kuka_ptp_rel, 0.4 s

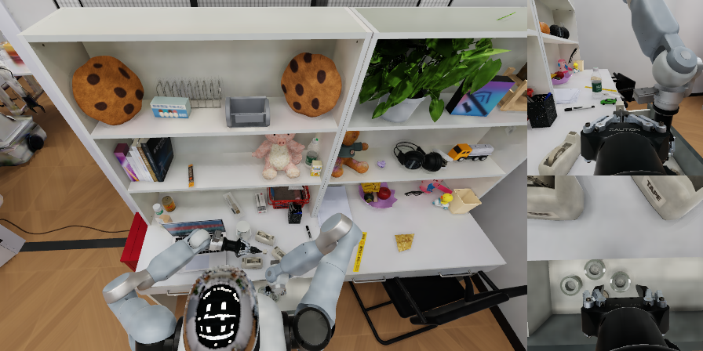R joints -157 -59 63 118 152 9 43, 244 -156 -60, 0 0 -100, 0 -100 0, 67. L joints 27 -49 34 -91 -42 -1 52, 384 -88 159, -12 -96 -26, -99 12 0, 3. Camera -108 -64 1288, 65 -4 -75, -4 -100 2

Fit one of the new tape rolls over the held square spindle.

R: PTP_REL {A1 -2.57, A2 -0.86, A3 -0.38, A4 -2.39, A5 -0.99, A6 0.53, A7 -1.18}
R: GRIP(67.8)
L: GRIP(0.0)
